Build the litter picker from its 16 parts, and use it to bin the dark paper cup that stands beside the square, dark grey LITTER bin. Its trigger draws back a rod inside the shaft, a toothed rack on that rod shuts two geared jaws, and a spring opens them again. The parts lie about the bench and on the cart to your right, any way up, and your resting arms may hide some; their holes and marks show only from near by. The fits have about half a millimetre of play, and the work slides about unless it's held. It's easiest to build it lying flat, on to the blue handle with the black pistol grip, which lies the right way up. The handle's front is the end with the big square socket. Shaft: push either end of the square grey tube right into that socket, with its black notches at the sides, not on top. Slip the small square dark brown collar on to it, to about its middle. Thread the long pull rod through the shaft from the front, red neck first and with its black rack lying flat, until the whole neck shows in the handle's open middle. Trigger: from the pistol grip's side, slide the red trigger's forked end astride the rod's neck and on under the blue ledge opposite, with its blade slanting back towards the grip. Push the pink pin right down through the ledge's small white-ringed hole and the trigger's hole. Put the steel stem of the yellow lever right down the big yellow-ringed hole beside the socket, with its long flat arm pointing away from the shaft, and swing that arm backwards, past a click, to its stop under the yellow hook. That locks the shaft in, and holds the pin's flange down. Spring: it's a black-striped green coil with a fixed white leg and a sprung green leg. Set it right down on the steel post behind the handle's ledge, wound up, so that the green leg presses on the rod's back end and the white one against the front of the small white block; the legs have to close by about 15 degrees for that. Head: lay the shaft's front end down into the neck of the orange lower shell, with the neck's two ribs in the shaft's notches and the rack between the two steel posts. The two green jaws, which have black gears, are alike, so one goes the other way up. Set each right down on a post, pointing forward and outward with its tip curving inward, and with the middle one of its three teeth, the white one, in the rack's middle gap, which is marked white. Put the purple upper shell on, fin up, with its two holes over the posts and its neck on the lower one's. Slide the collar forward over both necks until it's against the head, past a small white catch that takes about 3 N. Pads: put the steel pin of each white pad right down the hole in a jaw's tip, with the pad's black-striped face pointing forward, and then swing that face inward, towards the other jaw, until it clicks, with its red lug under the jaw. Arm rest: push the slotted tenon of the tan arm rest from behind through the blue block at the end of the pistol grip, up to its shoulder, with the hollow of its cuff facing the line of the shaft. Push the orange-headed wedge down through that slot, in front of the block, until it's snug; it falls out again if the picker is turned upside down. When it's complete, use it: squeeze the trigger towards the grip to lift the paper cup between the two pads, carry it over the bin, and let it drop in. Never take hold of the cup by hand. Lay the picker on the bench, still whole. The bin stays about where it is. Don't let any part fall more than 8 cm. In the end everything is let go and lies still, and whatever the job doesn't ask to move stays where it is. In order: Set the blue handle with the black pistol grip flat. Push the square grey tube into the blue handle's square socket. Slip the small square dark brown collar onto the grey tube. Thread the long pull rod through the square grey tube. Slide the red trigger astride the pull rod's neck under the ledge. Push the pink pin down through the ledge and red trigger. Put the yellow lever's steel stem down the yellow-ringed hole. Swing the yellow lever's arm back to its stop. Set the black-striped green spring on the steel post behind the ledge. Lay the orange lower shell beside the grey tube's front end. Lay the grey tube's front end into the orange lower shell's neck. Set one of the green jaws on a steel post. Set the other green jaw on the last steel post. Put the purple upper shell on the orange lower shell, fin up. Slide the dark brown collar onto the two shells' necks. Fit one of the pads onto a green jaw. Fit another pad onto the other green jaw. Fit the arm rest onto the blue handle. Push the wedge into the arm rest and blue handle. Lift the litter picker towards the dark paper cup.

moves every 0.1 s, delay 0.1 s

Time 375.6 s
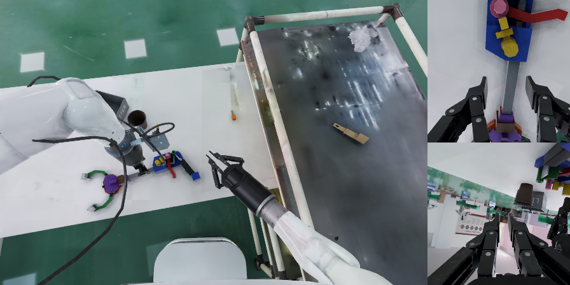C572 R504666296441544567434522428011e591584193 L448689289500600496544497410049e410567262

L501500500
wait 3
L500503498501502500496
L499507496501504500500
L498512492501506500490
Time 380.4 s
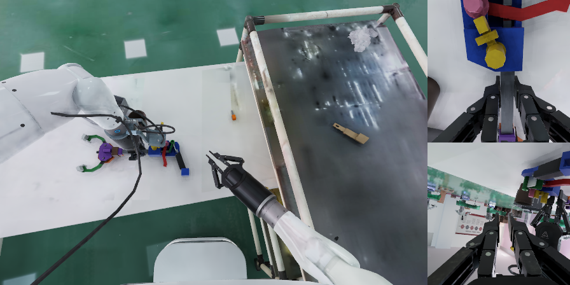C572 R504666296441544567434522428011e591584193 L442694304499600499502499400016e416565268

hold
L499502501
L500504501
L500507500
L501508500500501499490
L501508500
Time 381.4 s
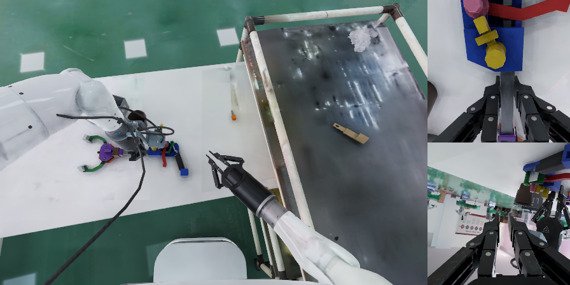C572 R504666296441544567434522428011e591584193 L441698304500600500502500400016e417567267

L502501500
L502501499
L502501499
L502500499
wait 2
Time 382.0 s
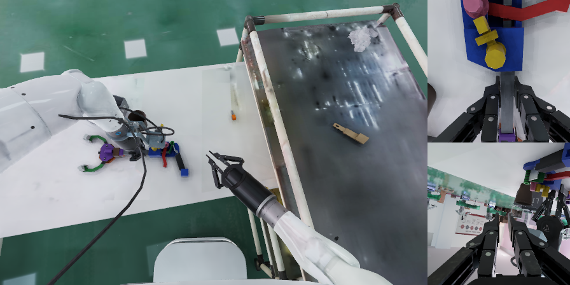C572 R504666296441544567434522428011e591584193 L442699304500600500502500400016e418567267

hold
hold
L500500500500500500514
L500500500500500500512
L500500500500500500510
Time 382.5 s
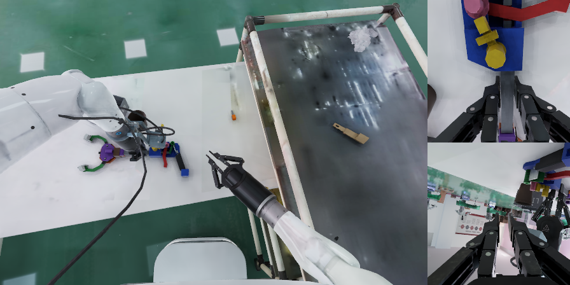C572 R504666296441544567434522428011e591584193 L442699304500600500502500400020e418567267

hold
hold
hold
R501491500502499502500 L499495500
R501483501504498503500 L499491500
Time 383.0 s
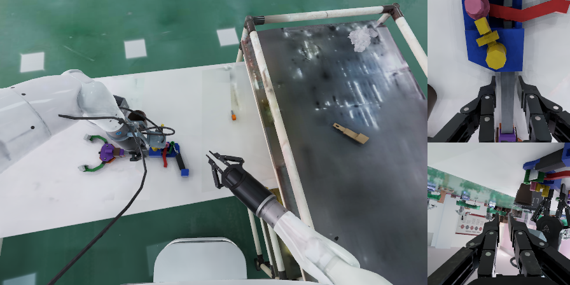C572 R504666296441544568434522428011e592584193 L442698304500600500502500400026e417567267

R503465500507496505500 L498483501
R505451499510494507500 L497478500
R507440499512493508500 L497481501
R509438499513492507500 L497486500
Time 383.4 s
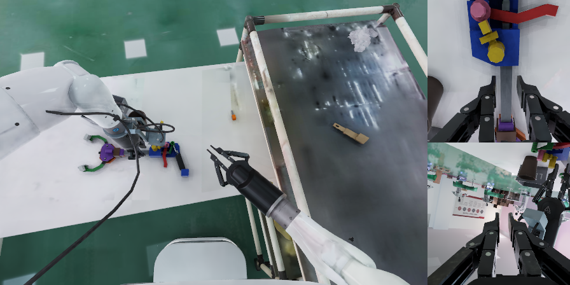C572 R504650297433531568436524427011e598580194 L443692304500600500502500400026e415564268

R515442501514490503500 L498493499
R521448502515488498500 L498498500
R533466504517486488500
R541481505518485480500
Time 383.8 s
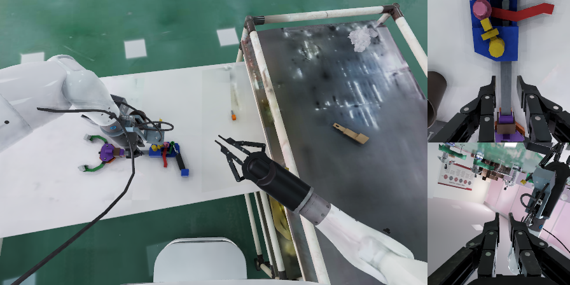C572 R510628297423516562447537424011e608572200 L442689304500600500501500400026e413563268

R548499507518486473500
R549507507518486470500
R549513506518487469537
R550513507519487470537
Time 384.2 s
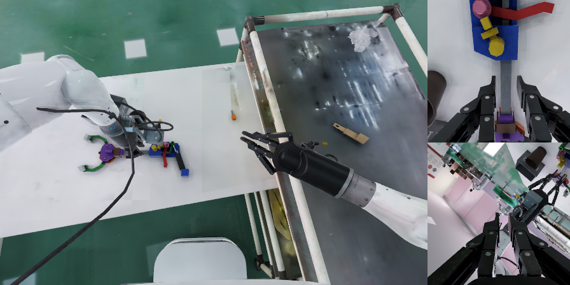C572 R527627299420530552481569431016e620558209 L442689304500600500502500400026e413563268

R550514506518487471527
R549513507518487471509
R549513507518486471500
R549514506517486471500
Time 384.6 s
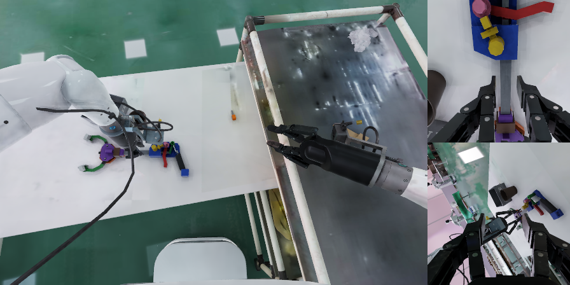C572 R546633302426548548524585453048e625546212 L442689304500600500502500400026e413563268

R550514506516485471500
R549514505515484472500
R549514507515483472500
R549513509515484472500
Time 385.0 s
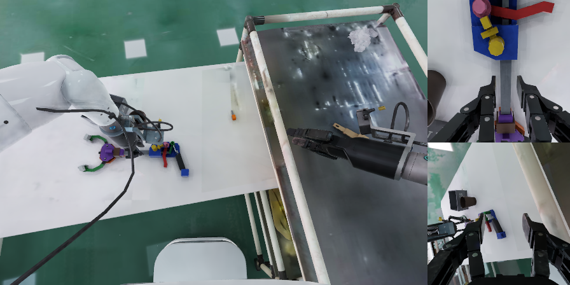C572 R564639304438564546564575483048e628538214 L442689304500600500502500400026e413563268

R549513508514483473500
R549515505512482473500
R553516507512479472500
R555515509512477471500
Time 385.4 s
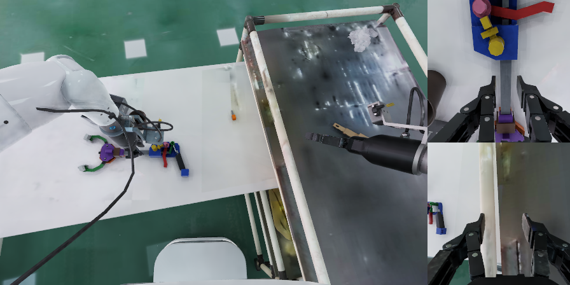C572 R584645306453576545588544516048e629533216 L442689304500600500502500400026e413563268

R557516510511475471500
R557517509510474471500
R559518510509474471500
R558519509507474471500
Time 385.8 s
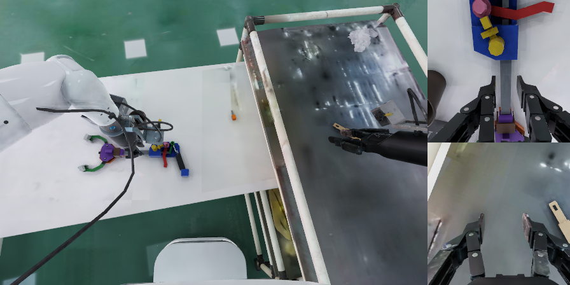C572 R608652309472585544585500553048e628536218 L442689304500600500502500400026e413563268

R554518509504476472500
R550516510503478474500
R535510509503483482500
R523507507502490489500
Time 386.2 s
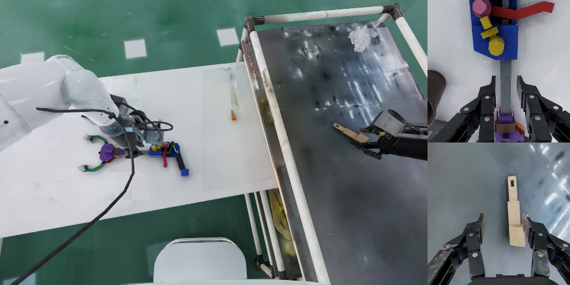C572 R630659312491590543556469577048e627541220 L442689304500600500502500400026e413563268

R510504503501496495500 Le500496503
R502502502 Le500496503
hold
hold
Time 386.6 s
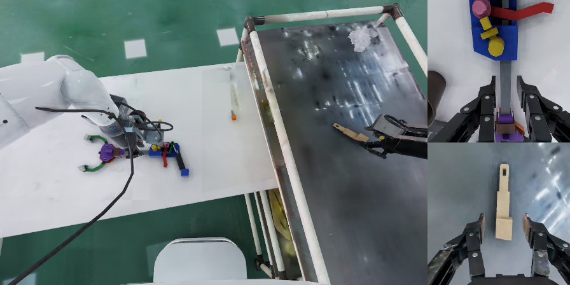C572 R634660314494589544548464580048e627543221 L442689304500600500502500400026e413562268

hold
R500505502499500500491
R500509504499500500491
R497513509499499500488
R496515510499499500492
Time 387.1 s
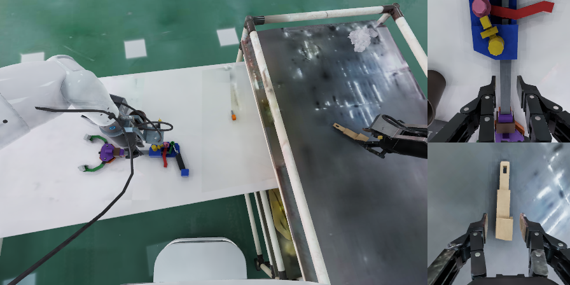C572 R635663314495590543548464580040e626545223 L442689304500600500502500400026e413562268

R495511509500499501495
R495509507
R497508506
R497507506
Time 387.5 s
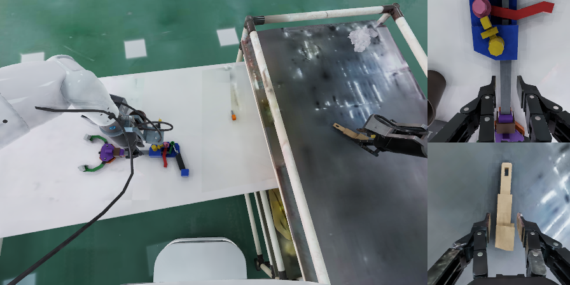C572 R635667317494590543547465581034e623550227 L442689304500600500502500400026e413562268

R497507505
R497506503
R497506503
R498506503
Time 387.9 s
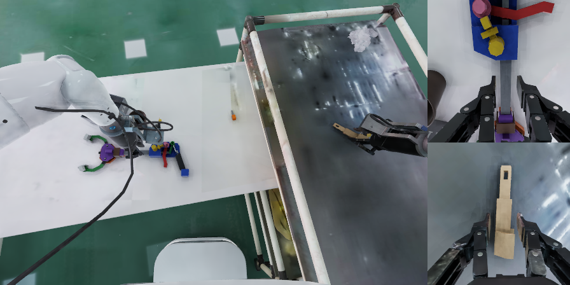C572 R634670318494590543548465581034e622553229 L442689304500600500502500400026e413562268

R498506503
R498503502500500500466
R498501501500500500466
R499500501500500500478
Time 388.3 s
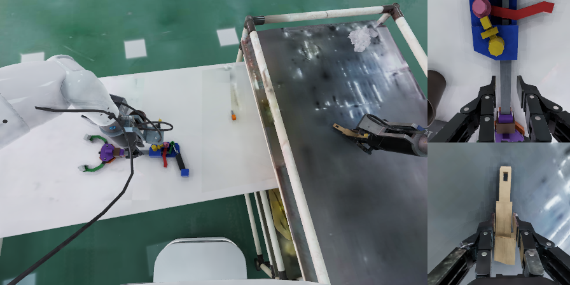C572 R634671319494590543548465581021e621554230 L442689304500600500502500400026e413562268

R500501500500500500481
R500500501500500500481
R500500501500500500481
hold
hold
